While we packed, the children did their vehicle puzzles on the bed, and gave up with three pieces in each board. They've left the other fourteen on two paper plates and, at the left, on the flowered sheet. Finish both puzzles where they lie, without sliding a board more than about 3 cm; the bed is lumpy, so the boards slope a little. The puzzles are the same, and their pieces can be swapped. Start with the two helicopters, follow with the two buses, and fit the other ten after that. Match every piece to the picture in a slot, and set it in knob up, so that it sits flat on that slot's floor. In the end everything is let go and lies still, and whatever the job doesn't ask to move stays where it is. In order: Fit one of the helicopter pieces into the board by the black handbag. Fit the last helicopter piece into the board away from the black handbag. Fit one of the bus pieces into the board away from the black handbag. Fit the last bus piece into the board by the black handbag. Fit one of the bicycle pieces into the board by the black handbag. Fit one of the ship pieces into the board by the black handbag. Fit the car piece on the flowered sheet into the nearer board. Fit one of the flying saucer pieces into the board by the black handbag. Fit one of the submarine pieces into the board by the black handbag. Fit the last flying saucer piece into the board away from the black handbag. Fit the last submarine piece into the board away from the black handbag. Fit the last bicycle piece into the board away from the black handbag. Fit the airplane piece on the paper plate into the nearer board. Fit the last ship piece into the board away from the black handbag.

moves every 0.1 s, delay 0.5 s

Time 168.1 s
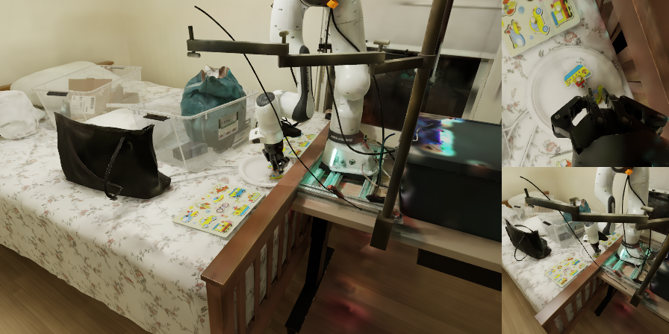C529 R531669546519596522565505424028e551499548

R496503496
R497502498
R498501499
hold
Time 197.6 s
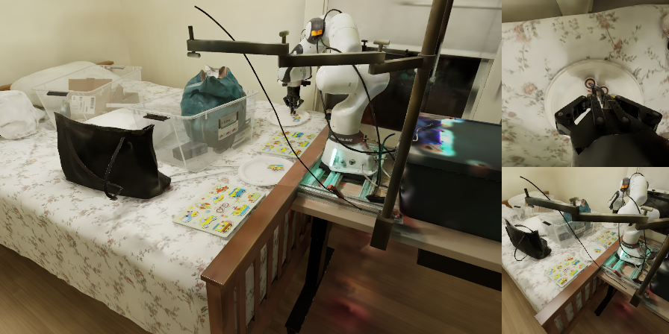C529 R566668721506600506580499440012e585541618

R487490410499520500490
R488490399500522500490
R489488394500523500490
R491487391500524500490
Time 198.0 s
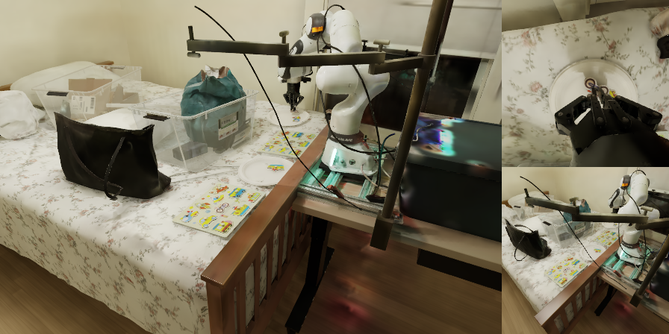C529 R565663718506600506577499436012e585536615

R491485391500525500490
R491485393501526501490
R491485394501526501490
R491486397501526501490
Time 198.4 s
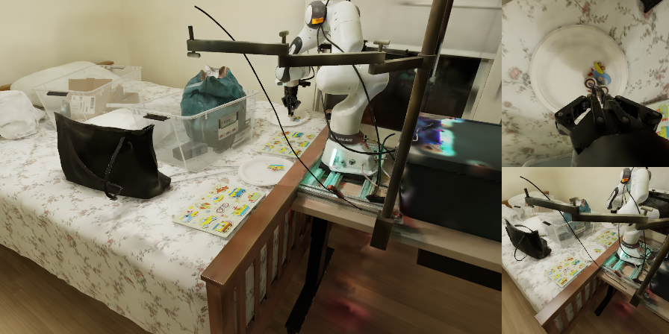C529 R559663697507600503563498422012e582524608

R490487399501525501490
R491491409501523501490
R492494418501521501490
R496499438502517502490
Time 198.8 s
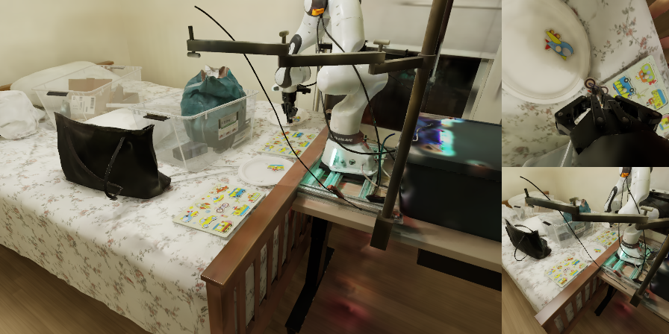C529 R554663667509600500541496409012e578511596

R498503454502513502490
R501505474502509501490
R502507487501506501490
R502506496501503501490
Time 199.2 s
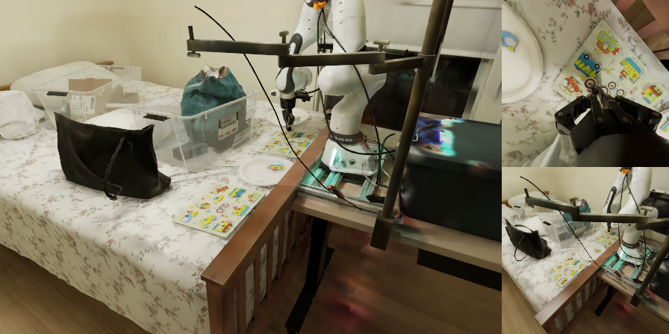C529 R550663639509600498519496402012e575503585

R501506499
R501505500
R500503500
hold
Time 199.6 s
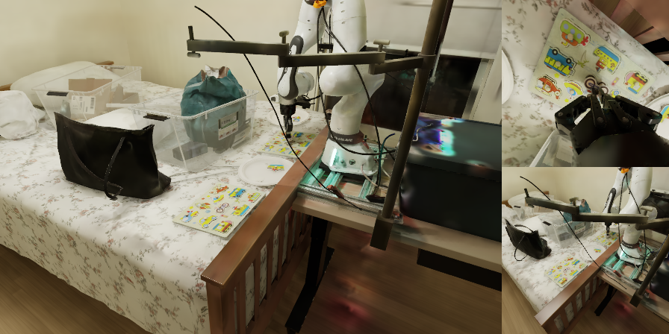C529 R549665625508600497506497400012e573501581

hold
hold
hold
hold
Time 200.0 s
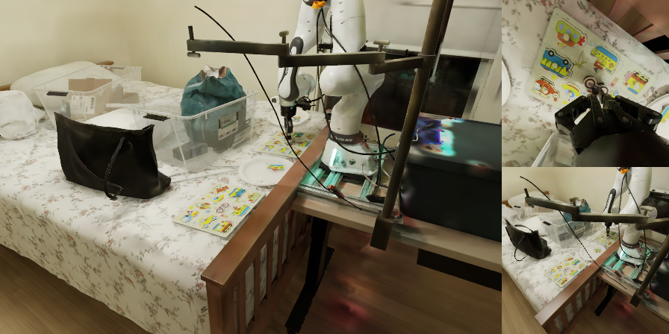C529 R549667624508600497505497400012e572502581

hold
R501503499
R501506500
R502508501
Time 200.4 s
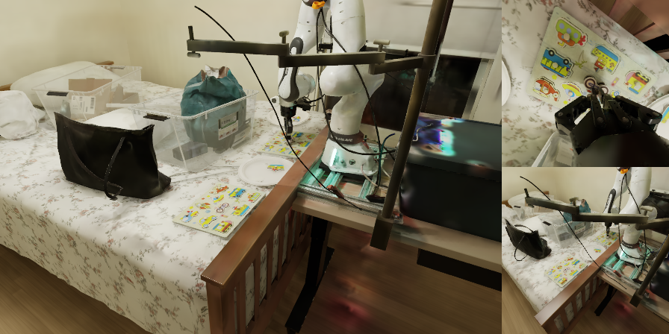C529 R549667624507600498505497400012e572502582

R501510501
R501509501
R500507502
R499504503
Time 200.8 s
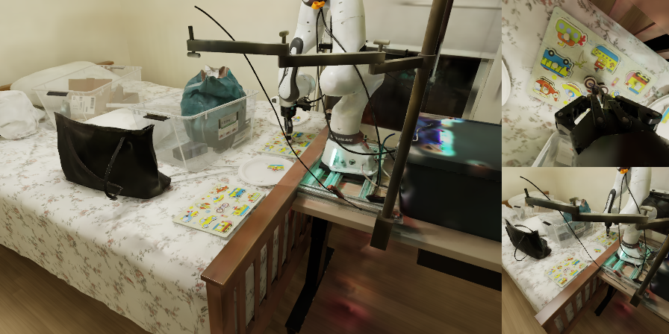C529 R549667624507600498504498400012e571502582

R499502504
R498501505
R498501505
R499502504
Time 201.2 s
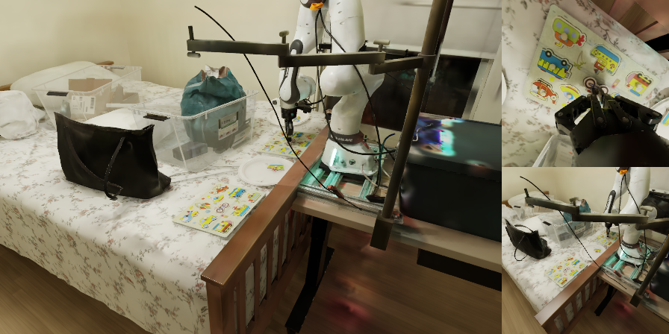C529 R550670624507600498504497400012e570504584

R499503503
R500503501
R500503501
R500502501
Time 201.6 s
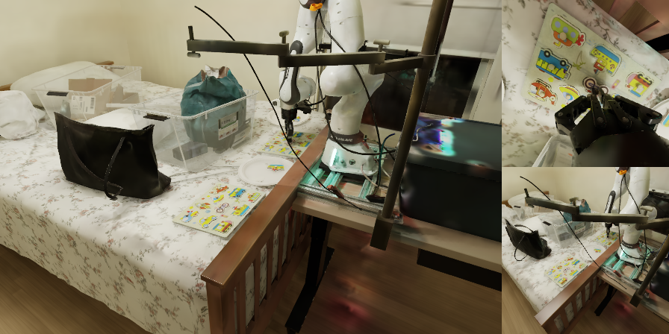C529 R550670624507600498504497400012e570504584

hold
hold
hold
R500501500
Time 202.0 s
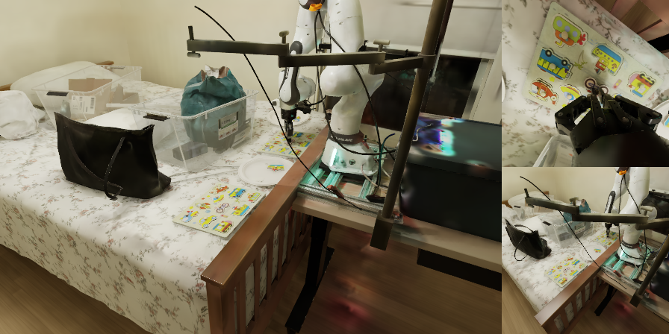C529 R550671624507600498504498400012e570505585

R500502500
hold
hold
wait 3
R500500500501500500516
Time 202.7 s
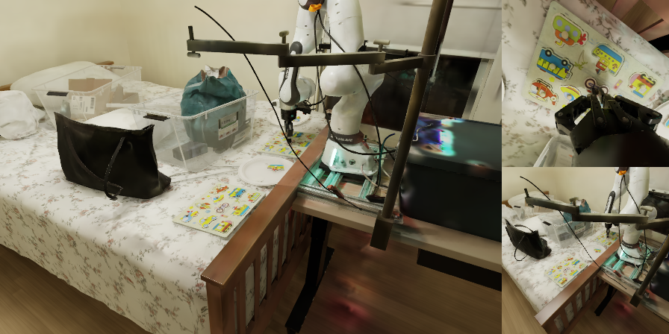C529 R550671625507600498504498400012e569505585

R500499500501500500516
R500495499501500500516
R500491499500500500509
R501480501
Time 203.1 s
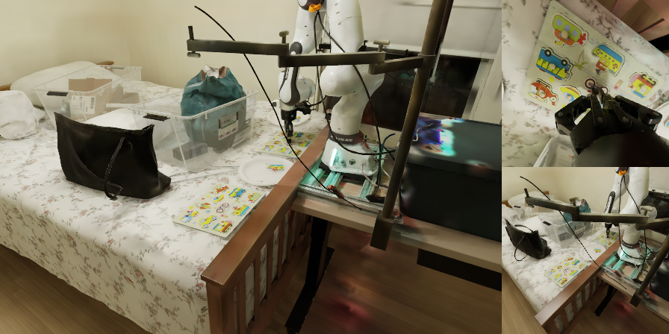C529 R550672625507600498504498400012e569505585

R502470502
R505463512500502500500
R509459519500504500500
R514466536500506500500
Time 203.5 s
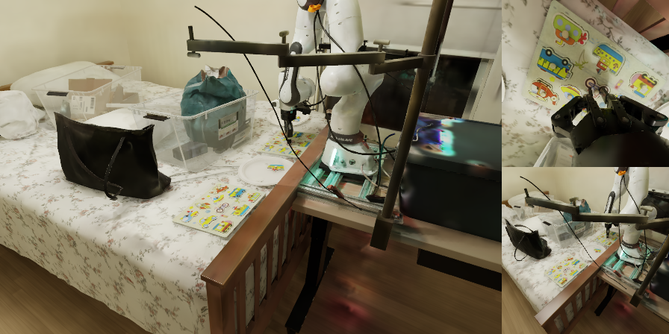C529 R549672625507600499505498400028e569505585

R518475550500507500500
R520485564500509501500
R521493573500510501500
R521499579500510501500
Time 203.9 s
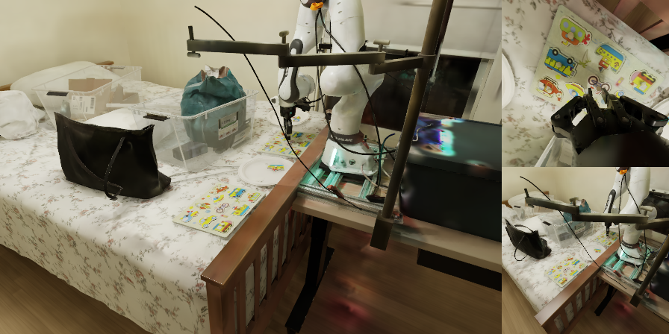C529 R549667628507600500504500400028e571503583

R520504582499511501500
R519507584499511501500
R518508585499511502500
R516509584499510502500
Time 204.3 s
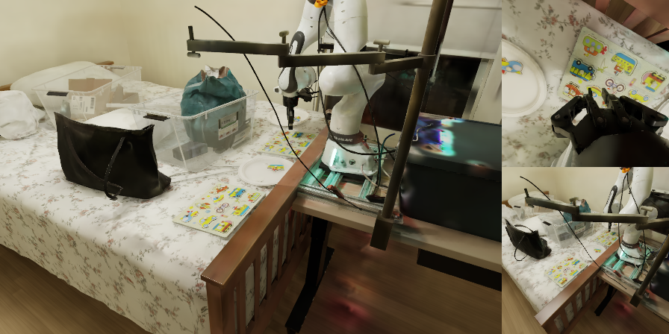C529 R553659644507600504495504400028e576501582

R516509582499510502500
R513509573499509502500
R510508564499508502500
R506508546498506502500
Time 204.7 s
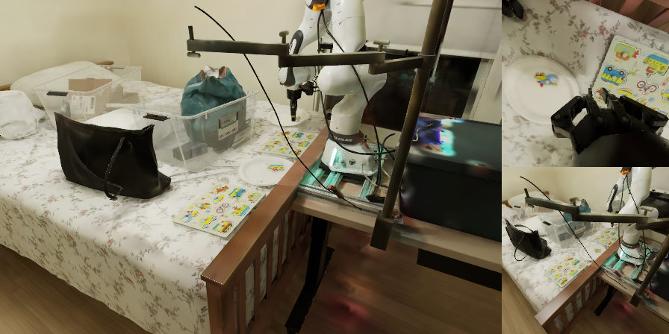C529 R560657668507600507483508402028e577506590

R502507532497504502500
R499506518497503502500
R498504509497502503500
R498502503497502503500
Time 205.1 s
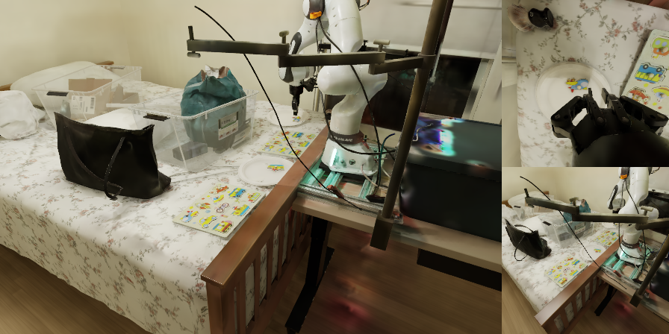C529 R566658692508599509473511404028e578515600

R499500499497501503500
R499499498496501503500
R499499498496501503500
R498499499497500502500
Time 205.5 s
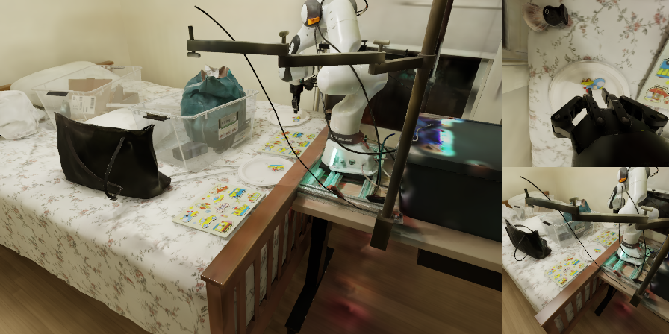C529 R567660702508599510470512405028e578522606

R498500500
R498501499
R498502499
hold
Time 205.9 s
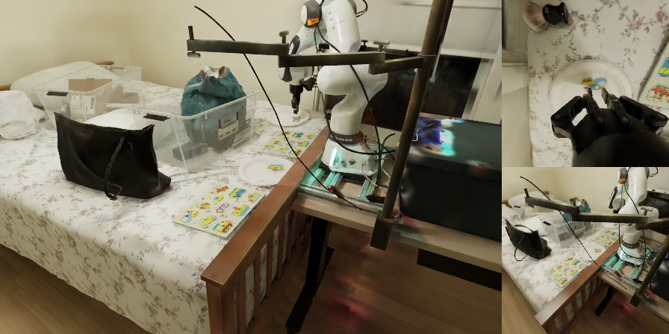C529 R567660702508599509468511406028e578522606

hold
hold
hold
hold
